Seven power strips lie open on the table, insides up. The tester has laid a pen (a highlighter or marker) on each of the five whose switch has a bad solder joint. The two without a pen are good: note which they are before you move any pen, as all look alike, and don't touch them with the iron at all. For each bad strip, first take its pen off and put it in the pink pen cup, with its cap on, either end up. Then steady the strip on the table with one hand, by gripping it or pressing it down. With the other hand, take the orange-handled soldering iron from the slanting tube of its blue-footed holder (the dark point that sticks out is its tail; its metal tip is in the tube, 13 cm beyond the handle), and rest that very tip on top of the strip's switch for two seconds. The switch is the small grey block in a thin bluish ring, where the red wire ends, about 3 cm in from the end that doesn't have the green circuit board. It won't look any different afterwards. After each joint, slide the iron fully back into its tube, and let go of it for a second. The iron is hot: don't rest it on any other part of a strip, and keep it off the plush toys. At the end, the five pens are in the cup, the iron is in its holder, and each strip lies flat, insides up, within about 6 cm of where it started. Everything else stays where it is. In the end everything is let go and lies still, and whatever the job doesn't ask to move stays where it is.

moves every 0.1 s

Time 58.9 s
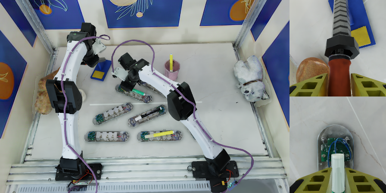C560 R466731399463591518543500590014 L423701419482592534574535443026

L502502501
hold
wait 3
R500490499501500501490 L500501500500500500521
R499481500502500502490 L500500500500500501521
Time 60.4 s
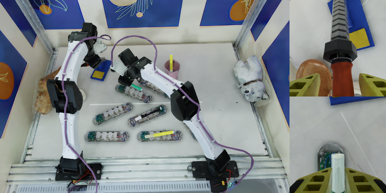C560 R463721402454584527544495590013 L424701419482592534574536443045

R512426514521507520490 L501497509505500499500
R514430512520507518490 L502497510505500499500
R504430520520506517490 L501498508504500500500
R504427524524508520490 L501499503
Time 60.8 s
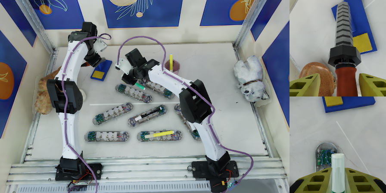C560 R468712403447576537549492587013 L424700422482591538574538444045

R514432520525510521490 L500500501502500500500
R528432515526512522490 L499501499
R520428520525510520490 L499501498
R508428521522508518490 L499496498
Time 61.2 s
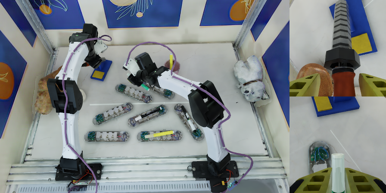C560 R475709403443567548556489582013 L424703422482591537574537444045

R510427518524508519490 L499491499503500499500
R511440511520507516490 L500491498503500499500
R522438509522509518490 L500490497503500499500
R526427515527512522490 L500487498504500499500
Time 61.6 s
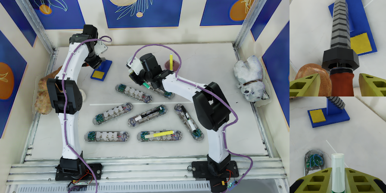C560 R477705404440559555560487579013 L424704421482591537574537444045

R522430515524510519490 L500488499504500499500
R525423514527511521490 L500494499
R516427512524509519490
R525429506525510520490 L500506498
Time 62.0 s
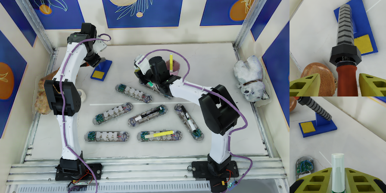C560 R484699405439543567568484572013 L424699421483590541574539445045

R530424509528512523490 L499507496
R527430508525511520490 L499505497
R530424509527512522490 L499502497
R521428507524509519490 L499496499
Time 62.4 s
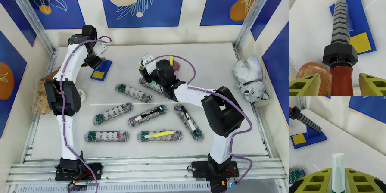C560 R490695407440530574574484566013 L424702420483590539574538444045

R529426502526510521490 L499497495
R524431501522509518490 L499496496
R532429499525511520490 L498498493500500500500
R526432499522509517490 L498496497
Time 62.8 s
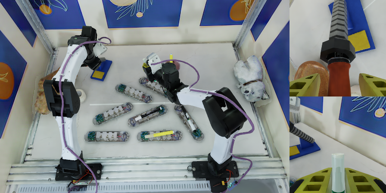C560 R494690408443516580579484560013 L424702419483590539574538444045

R533430498525511520490 L499498497
R538426499527512522490 L499497499
R534431497525511520490 L499497499
R537429495526512522490 L499497499
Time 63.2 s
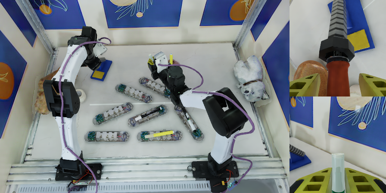C560 R502682410449498586585487551013 L424702418483591539574538444045

R540430493528512523490 L499497499
R545435492528512525490 L499497499
R548441494528512525490 L499498499
R546461503521509520490
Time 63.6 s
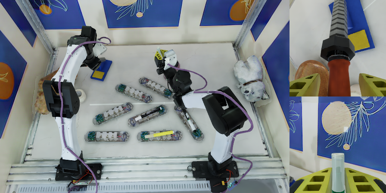C560 R511671411458474587591493541013 L424701418483590540574538445045

R542480511514507515490
R536487511509505511490
R531488513508503508490
R526483512508501506490
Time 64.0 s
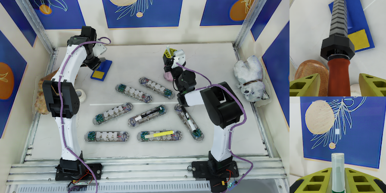C560 R522677418467472590594498534013 L424702418483590539574538445045

R522480512509499505490
R520478509509500504490
R516477506509500504490
R513477503509500504490
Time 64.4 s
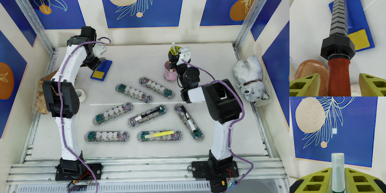C560 R528678424469472591595499532013 L424702418483590539574538445045

R511476502509500504490
R510477500509500503490
R510476499509500503490
R510476499509500503490
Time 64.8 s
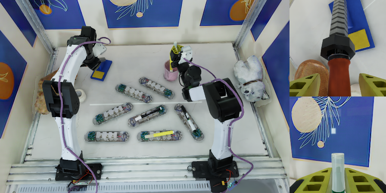C560 R530679426469472591595500532013 L424702418483590539574538445045

R510476500509501503490
R509477500509501503490
R507477498508500503490
R505476496508500503490
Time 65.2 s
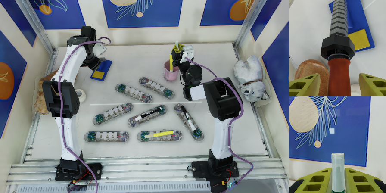C560 R532680427471472591595500531013 L424702418483590539574538445045

R504475494509500503490
R503475494509500502490
R503475494509500502490
R503475494509500502490
R503476494508500502490
R503478495507500502490
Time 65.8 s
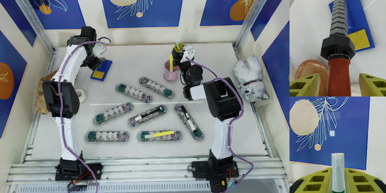C560 R533678427471470591595500531014 L424702418483590539574538445045

R502483496505500501490
R501486497504500501490
R501490497
R501492498
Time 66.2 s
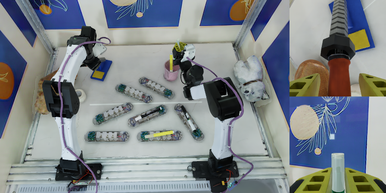C560 R533675427471466589595500531014 L424702418483590539574538445045

R500493498
R500494498
R500495499
R500498499
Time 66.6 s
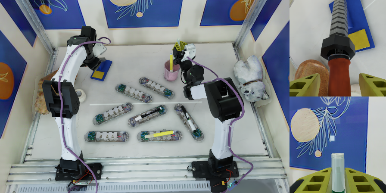C560 R533673426471464589595499531014 L424702418483590539574538445045

hold
R500503501
R500503501
R500503501
R500503501
R500503501
R500503501
R500503501
R500503501
R500514503497500499490
R500525505495500499490
R499539507492500498490
R499554510488500497490
R499560511487500497490
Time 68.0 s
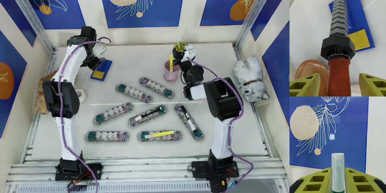C560 R533677427471467590595500531014 L424702418483590539574538445045

R499564511486500496490
R499560509487500497490
R499556507488500497490
R499553506489500497490
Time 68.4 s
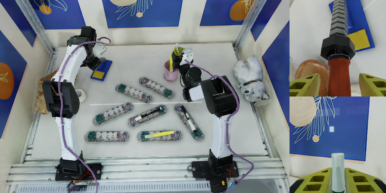C560 R533686429471473592595500530014 L424702418483590539574538445045

R499548505490500497490
R499544504491500498490
R500540503491500498490
R500538503492500498490
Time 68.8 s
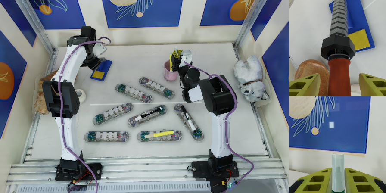C560 R533692430470477593595500530014 L424702418483590539574538445045

R500538503492500498490
R500539503492500498490
R500538502492500498490
R500535502492500498490
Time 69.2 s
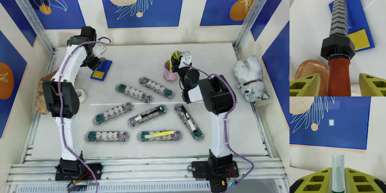C560 R533695430470479593595500530014 L424702418483590539574538445045

R500532502493500498490
R500531502493500498490
R500531502493500498514 L500500501500500500460
R500531502493500498513 L500500501500500500460
